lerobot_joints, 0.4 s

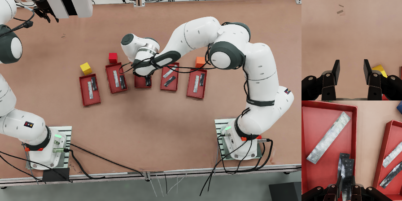R joints 38 40 21 -98 -23 119 71, 357 -35 42, -4 -26 -97, -1 -97 26, 21. L joints -16 17 15 -101 -5 118 1, 634 482 250, 0 0 -100, -2 -100 0, 45. Camera -308 -25 1214, 40 -2 -92, -5 -100 0
{"right_j1.pos": 37.6, "right_j2.pos": 39.7, "right_j3.pos": 21.2, "right_j4.pos": -97.7, "right_j5.pos": -23.4, "right_j6.pos": 118.8, "right_j7.pos": 70.6, "right_grip.pos": 24, "left_j1.pos": -16.2, "left_j2.pos": 17.5, "left_j3.pos": 14.8, "left_j4.pos": -101.3, "left_j5.pos": -5.2, "left_j6.pos": 117.8, "left_j7.pos": 0.7, "left_grip.pos": 51}

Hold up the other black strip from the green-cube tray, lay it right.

{"right_j1.pos": 39.4, "right_j2.pos": 41.8, "right_j3.pos": 19.7, "right_j4.pos": -96.2, "right_j5.pos": -25.4, "right_j6.pos": 119.2, "right_j7.pos": 73.0, "right_grip.pos": 0, "left_j1.pos": -16.2, "left_j2.pos": 17.5, "left_j3.pos": 14.8, "left_j4.pos": -101.3, "left_j5.pos": -5.2, "left_j6.pos": 117.8, "left_j7.pos": 0.7, "left_grip.pos": 51}
